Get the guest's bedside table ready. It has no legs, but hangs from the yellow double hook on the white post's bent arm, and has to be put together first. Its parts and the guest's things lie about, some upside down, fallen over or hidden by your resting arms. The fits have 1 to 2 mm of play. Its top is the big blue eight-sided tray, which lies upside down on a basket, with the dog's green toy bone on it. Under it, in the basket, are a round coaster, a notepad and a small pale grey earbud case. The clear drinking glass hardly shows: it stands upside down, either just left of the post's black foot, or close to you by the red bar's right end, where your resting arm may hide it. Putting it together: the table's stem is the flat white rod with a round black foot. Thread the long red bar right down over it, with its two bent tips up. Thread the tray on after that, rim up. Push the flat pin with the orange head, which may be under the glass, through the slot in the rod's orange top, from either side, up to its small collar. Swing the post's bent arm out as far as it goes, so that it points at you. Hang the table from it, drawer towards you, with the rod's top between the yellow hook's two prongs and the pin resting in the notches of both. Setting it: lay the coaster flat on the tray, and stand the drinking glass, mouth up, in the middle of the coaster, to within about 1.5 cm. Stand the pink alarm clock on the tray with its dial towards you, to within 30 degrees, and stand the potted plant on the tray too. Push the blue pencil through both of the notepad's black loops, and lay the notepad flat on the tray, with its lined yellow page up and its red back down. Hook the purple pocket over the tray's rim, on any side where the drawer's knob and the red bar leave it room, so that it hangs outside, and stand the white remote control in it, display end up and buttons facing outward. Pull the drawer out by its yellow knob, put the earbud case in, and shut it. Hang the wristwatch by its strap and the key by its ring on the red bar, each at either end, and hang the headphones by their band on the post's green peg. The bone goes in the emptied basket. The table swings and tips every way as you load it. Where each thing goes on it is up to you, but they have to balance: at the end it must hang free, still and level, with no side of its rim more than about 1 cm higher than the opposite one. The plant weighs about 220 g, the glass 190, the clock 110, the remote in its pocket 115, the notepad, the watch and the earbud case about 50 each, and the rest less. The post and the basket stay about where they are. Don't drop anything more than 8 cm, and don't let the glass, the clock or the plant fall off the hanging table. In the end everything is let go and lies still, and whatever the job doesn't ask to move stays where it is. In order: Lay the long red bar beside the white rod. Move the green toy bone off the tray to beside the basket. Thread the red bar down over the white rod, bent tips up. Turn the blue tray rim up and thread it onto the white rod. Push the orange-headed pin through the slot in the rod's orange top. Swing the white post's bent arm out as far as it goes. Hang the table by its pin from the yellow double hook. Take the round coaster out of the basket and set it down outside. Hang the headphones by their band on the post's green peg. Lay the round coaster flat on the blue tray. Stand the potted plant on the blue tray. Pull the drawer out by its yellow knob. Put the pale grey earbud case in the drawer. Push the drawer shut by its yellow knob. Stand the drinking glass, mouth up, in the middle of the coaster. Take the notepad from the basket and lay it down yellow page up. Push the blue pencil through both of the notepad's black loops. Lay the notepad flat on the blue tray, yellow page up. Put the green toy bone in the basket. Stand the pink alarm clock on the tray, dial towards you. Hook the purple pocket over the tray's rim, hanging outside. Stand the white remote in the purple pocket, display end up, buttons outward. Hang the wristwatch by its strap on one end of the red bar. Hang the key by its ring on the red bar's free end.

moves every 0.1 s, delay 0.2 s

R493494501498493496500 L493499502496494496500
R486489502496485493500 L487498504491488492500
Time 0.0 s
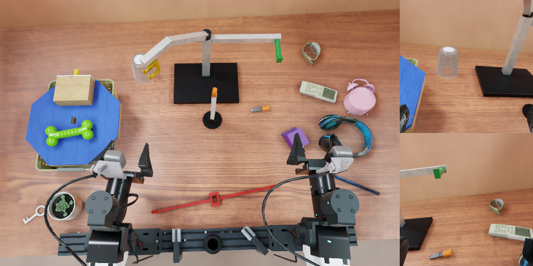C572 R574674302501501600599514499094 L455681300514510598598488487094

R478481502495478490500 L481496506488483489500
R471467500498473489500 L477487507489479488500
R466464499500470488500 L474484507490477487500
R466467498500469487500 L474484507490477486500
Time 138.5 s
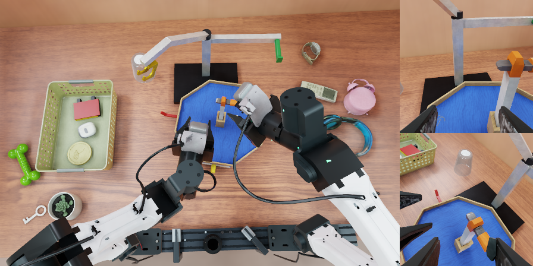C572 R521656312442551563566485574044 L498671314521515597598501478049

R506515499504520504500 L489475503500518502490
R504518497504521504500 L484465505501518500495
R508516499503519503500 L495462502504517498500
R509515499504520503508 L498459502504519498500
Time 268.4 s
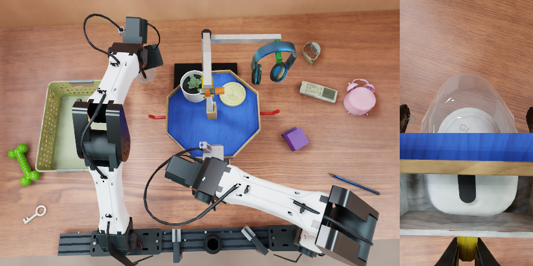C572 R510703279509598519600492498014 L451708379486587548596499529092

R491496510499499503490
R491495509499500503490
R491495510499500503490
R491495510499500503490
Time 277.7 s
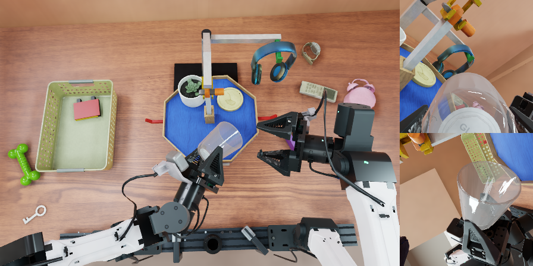C572 R533655292407528524514587453093 L509664292543497590559425470061

L511472498502501488490
L510473498502501489490
L507475499502501490490
L504475499502501490490
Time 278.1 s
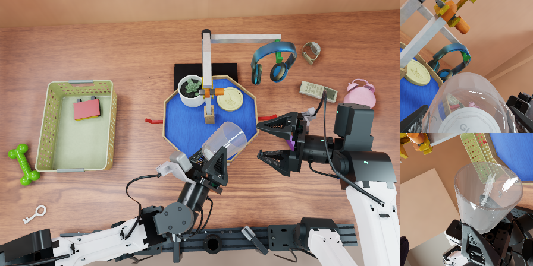C572 R533655292407528524514587453093 L511663291543495590557423469061

L504475499502501490490
L504476499502501491490
L504476499502501491490
L503480499502500493490
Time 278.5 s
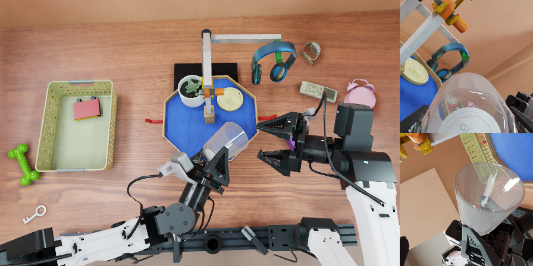C572 R533655292407528524514587453093 L512661291543494590555422469061

L501488499501500495490
L500494500
L499498500
L499498500
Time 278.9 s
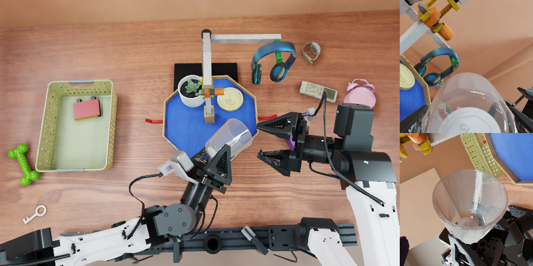C572 R533655292407528524514587453093 L513657291543491590550420468061

L499498500
L499498500
hold
hold
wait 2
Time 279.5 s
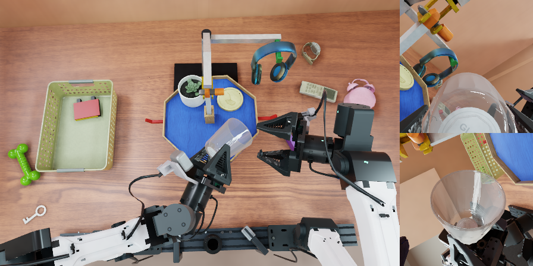C572 R533655292407528524514587453093 L512656291543490590549419468061

R487503504
R477506507500499500500
R477512503494500501500
R481518502488503501500
R484517503489504500500
R485516503490504500500
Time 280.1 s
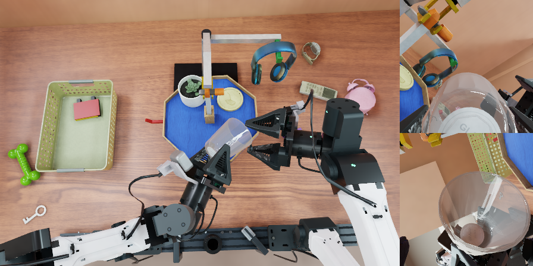C572 R526654294406525521515591461093 L512656291543490590549419468061

R488515504492504499500
R493514503492504499500
R494513503493504499500
R494513503495503499500
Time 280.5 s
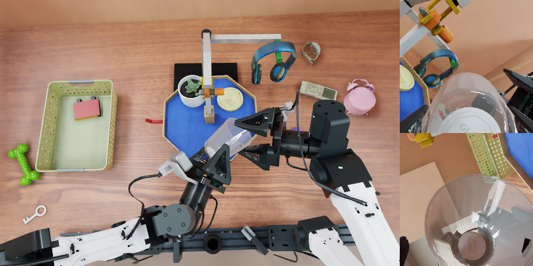C572 R521656295406526521515589457093 L512656291542490590550419468061

R492513503496503499500
R492514503496503499500
R492514503495503499500
R495513503495503499500
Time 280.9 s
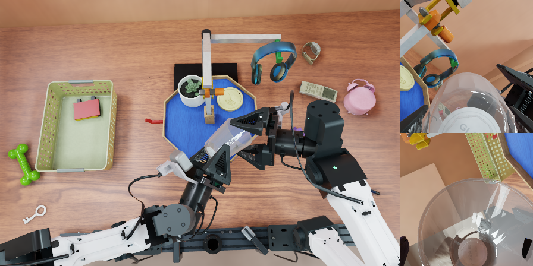C572 R518657295406525521514589457093 L512656291542490590550419468061

R498512503495503499500
R500511502496502499500
R500510501497502499500
R500509501498502499500
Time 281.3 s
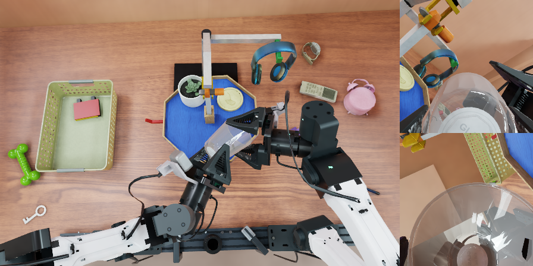C572 R517658296406526521514588455093 L512656291542490590550419468061

R500508500
R500507500
R500504500499501500460
R500501500500500500460
